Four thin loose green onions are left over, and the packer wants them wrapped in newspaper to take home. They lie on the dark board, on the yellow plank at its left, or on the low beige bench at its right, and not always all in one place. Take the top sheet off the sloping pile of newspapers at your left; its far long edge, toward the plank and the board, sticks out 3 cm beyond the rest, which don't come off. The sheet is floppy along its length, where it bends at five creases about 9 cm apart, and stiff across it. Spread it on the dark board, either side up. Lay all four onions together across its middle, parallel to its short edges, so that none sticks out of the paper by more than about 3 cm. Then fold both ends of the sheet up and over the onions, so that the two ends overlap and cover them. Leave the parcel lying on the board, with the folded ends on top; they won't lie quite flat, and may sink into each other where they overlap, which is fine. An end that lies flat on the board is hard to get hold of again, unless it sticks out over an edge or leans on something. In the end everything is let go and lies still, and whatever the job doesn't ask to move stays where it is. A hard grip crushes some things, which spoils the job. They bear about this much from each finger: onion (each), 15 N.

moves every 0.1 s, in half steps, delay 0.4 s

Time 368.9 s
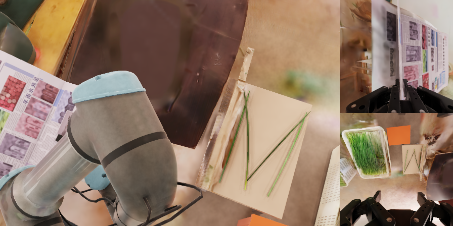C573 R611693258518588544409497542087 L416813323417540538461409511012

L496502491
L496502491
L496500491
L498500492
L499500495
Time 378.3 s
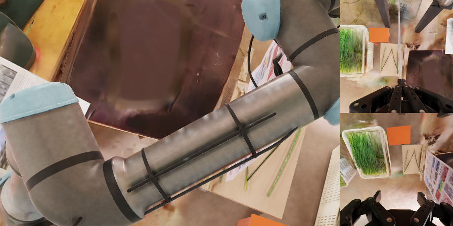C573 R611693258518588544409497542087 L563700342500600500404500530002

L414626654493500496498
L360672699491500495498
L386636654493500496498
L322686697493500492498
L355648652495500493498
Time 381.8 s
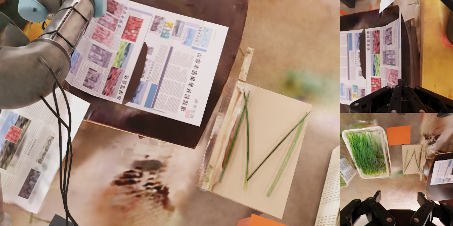C573 R611693258518588544409497542087 L429811421520598494407521529002

L470518513499500495498
L410560531496500486498
L377582538495500481498
L390574531496500484498
L419554520497500489498
L453532510497500494498
L475518504
L488510500
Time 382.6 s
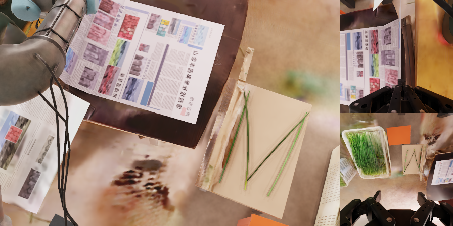C573 R611693258518588544409497542087 L421816424524597493408525529002

L494506499
L497504498
hold
hold
hold
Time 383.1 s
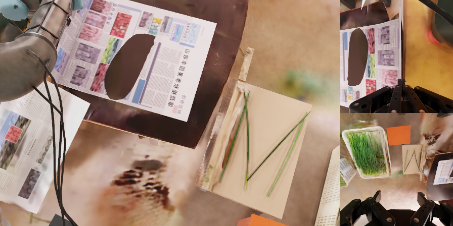C573 R611693258518588544409497542087 L414821426528596491409529528002

hold
L504498500500500500520
L504496500502500501520
L504496500502500501520
L503494502502500501520
L501450503502500501509
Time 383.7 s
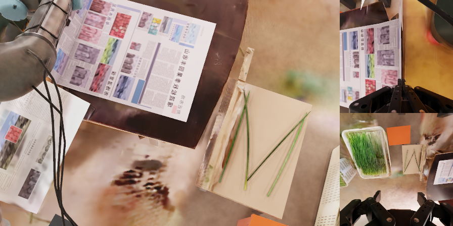C573 R611693258518588544409497542087 L413821426528596491409530528002

L499406502
L499410502
L499426502
L499452502
L499472502
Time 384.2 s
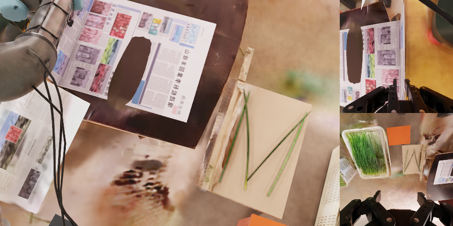C573 R611693258518588544409497542087 L414820425528596491409529528022

L500484504
L501490503
L501496503
hold
hold
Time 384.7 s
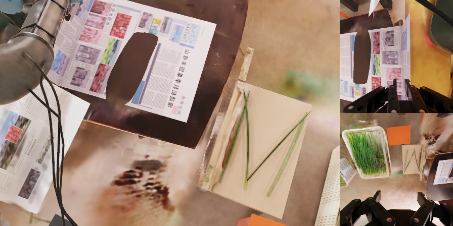C573 R611693258518588544409497542087 L414811425528596491409529528022

L500504500
L500504500
L500504500
L500504500
L498504499
L498504499
L499504497
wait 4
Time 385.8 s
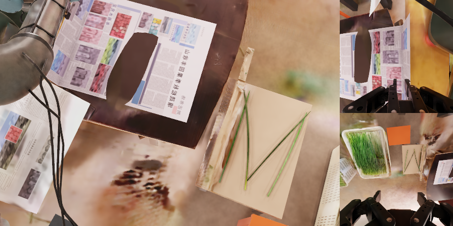C573 R611693258518588544409497542087 L414810426528596492409529528022

L510502499
L537504500497498501500
L582510501496496502500
L637516498494496506500
L694524492493494512500
L746530478491492516500
L705522480495494513500
L737522466495492516500
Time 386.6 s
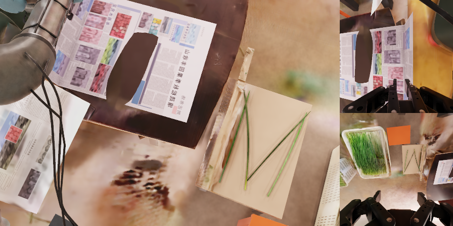C573 R611693258518588544409497542087 L418811426527596491408529527022

L768524447497492517500
L719518453496492514500
L758522429498490515500
L692514442498492511500
L733520415501492514500
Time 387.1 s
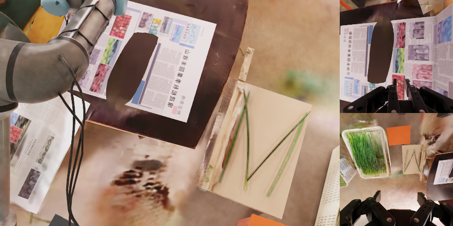C573 R611693258518588544409497542087 L449815423521597488406524523022

L770524383502490517500
L725520399504492514500
L752522366504490516500
L684514396503492511500
L712518364505490512500
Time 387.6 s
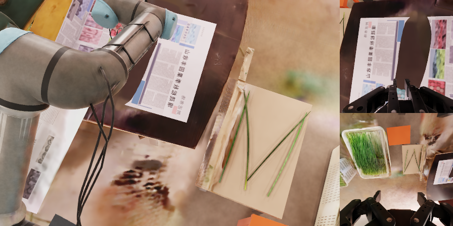C573 R611693258518588544409497542087 L484820413514598487403517519022

L731520331507488511500
L689516357508490509500
L703516328510488510500
L699518310511488509500
L656512345508490507500
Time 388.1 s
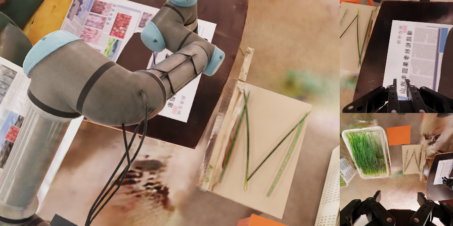C573 R611693258518588544409497542087 L518824395507599489401509514022

L657512327510490506500
L647512321509490505500
L641510316511490504500
L628510322510490503500
L605506346509492501500
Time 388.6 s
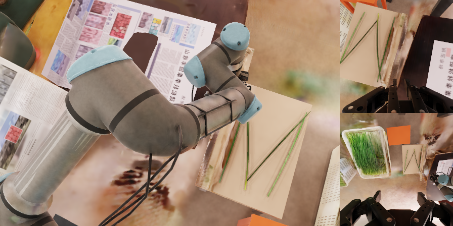C573 R611693258518588544409497542087 L547827370502600493400503509022

L577502383507494500500
L548500424505496499500
L529496457
L517496478
L510494490
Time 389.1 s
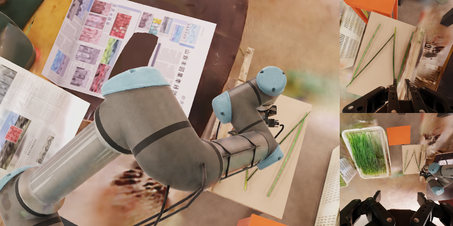C573 R611693258518588544409497542087 L566830344500600498400500504022

L507494495
L505494499
L504494500
L502494501
L502496501
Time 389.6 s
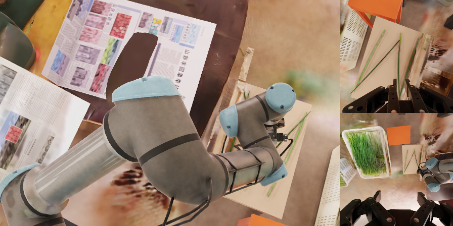C573 R611693258518588544409497542087 L571830336500600500400500503022

hold
hold
hold
hold
L502524501
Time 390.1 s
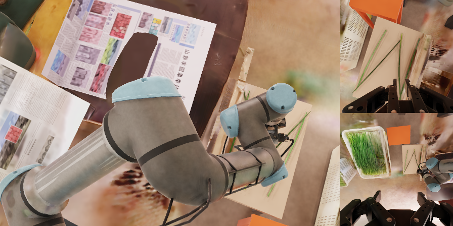C573 R611693258518588544409497542087 L571829336501600500400501503022

L505580503
L508652502
L503718499
L493746496
L488722493
L486662492
L490604494
L493558496
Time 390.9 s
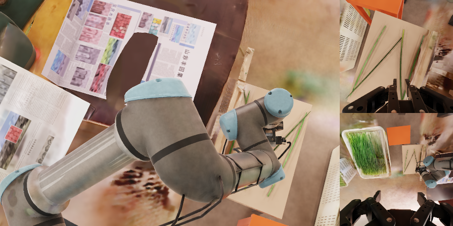C573 R611693258518588544409497542087 L573844337501600500400501503022

L495530497
L497516498
L498510499
L498506499
hold
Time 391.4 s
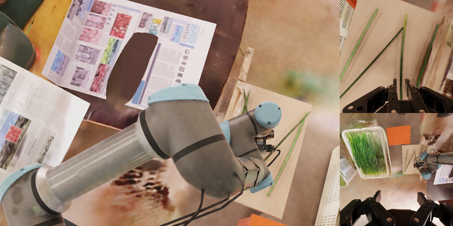C573 R611693258518588544409497542087 L571866336501600500400501503022

hold
hold
hold
hold
L500500500
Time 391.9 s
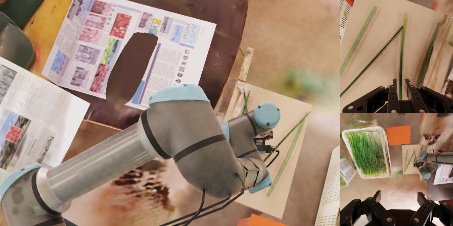C573 R611693258518588544409497542087 L571868336501600500400501503022

L501502498500502500500
L501504498
L501504498
L500506500
L500506500
L500506500
L500506500
L500506500
L500506500
L500504500
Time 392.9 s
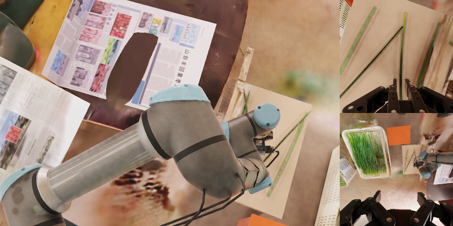C573 R611693258518588544409497542087 L571868336501600500400501503022

hold
L500502500
L500502500
hold
L500504500
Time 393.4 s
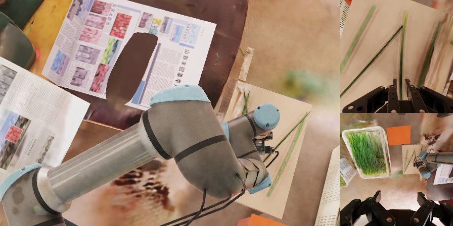C573 R611693258518588544409497542087 L571869336501600500400501504022

hold
hold
L500504500
L500500500
hold
L498498499
L498496499
L498494499
L497492498
L496490500
L497492501
L500492500
L502496501
L502500501
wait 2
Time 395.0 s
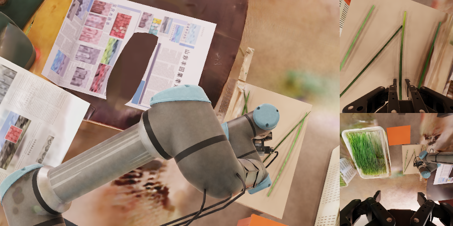C573 R611693258518588544409497542087 L571870336500600500400500504022

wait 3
L500500500500500500487
L500498500500500500487
L500498500500500500487
hold
hold
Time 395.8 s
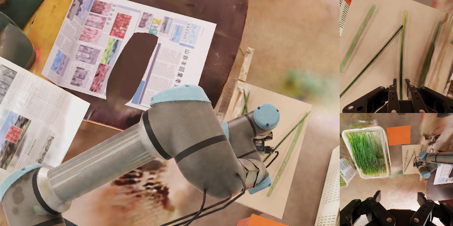C573 R611693258518588544409497542087 L571869336501600500400501504022

hold
hold
hold
hold
hold
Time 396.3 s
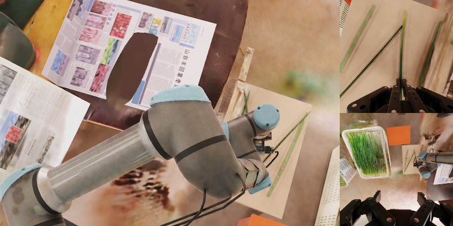C573 R611693258518588544409497542087 L571869336501600500400501504009

L500498500500504500500
L500498500500518500500
L500500500500538500500
L500500500500554500500
L500500500500560500500
L500500500500554500500
L502500501500538500500
L502500501500524500500
L502500501500512500500
hold
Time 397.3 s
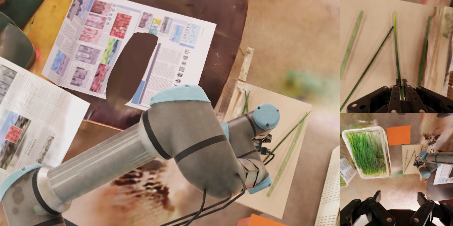C573 R611693258518588544409497542087 L571869336500600500403500523009

hold
hold
L502502501500500500513
L500502500500500500513
L500502500500500500513
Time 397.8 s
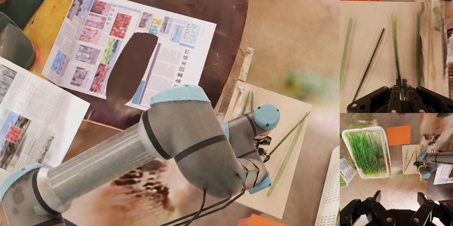C573 R611693258518588544409497542087 L571869336500600500406500535009

L498502499500500500513
hold
hold
hold
hold
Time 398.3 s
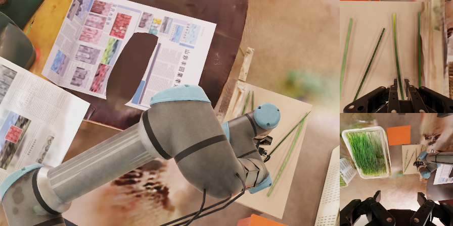C573 R611693258518588544409497542087 L571869336501600500407501536021

hold
L498502499500490500500
L503502499500472500500
L504500500500462500500
L504500500500468500500
L504500500500476500500
L504498500500486500500
L504498500500494500500
L502498501
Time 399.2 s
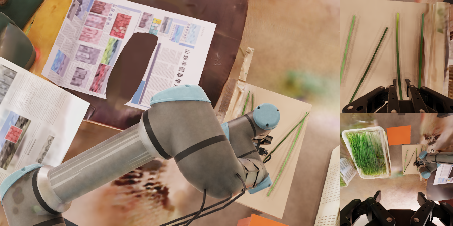C573 R611693258518588544409497542087 L571870336501600500404501528022

hold
L502498501500500500483
L503498499500500500483
L503500499500500500483
hold
